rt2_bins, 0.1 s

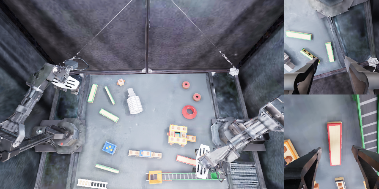R -150 -249 66, -1 1 -100, -97 26 1, 55. L 189 402 236, 0 0 -100, 34 94 0, 56. Camera -188 18 1056, 40 2 -92, 0 -100 -2

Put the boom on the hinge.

0 128 128 128 128 128 128 15 128 128 128 128 128 128 13
